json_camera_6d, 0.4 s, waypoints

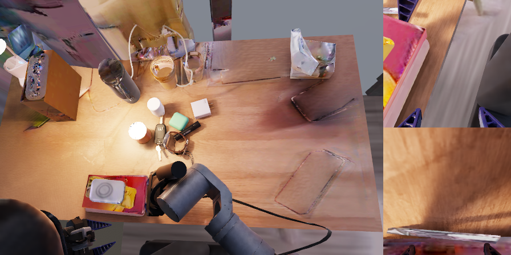R -133 201 842, -38 24 89, -5 96 -28, 53. L -223 294 769, 71 0 71, 31 90 -31, 46. Camera 857, -13 -28 -95
{"right": {"position": [-0.133, 0.201, 0.842], "rotation": [0.924, 0.151, 0.352, -0.053, 0.960, -0.275], "gripper": 0.053}, "left": {"position": [-0.223, 0.294, 0.769], "rotation": [0.636, -0.440, -0.635, 0.313, 0.898, -0.309], "gripper": 0.046}}

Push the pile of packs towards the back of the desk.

{"right": {"position": [-0.109, 0.196, 0.828], "rotation": [0.933, 0.142, 0.329, -0.050, 0.960, -0.274], "gripper": 0.054}, "left": {"position": [-0.223, 0.294, 0.770], "rotation": [0.635, -0.440, -0.635, 0.313, 0.898, -0.309], "gripper": 0.045}}
